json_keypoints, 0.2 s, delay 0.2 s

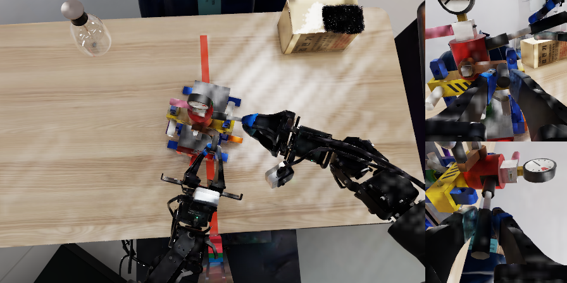R 311 -74 198, 44 87 -22, 21 13 97, 14. L 273 -12 164, 93 -31 18, -28 -94 -18, 12. Camera 154 1 750, 22 -2 -98, -5 -100 1
{"right": {"points": [258.9, -179.2, 223.5, 307.9, -76.7, 181.3, 315.0, -72.2, 213.7]}, "left": {"points": [160.8, 25.9, 141.7, 268.0, -27.0, 160.8, 277.1, 3.5, 166.6]}}

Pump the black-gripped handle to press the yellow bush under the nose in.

{"right": {"points": [267.3, -156.6, 290.2, 313.5, -68.3, 222.7, 319.0, -60.1, 240.1]}, "left": {"points": [160.0, 25.5, 140.6, 269.4, -21.2, 159.1, 275.1, -2.4, 162.7]}}
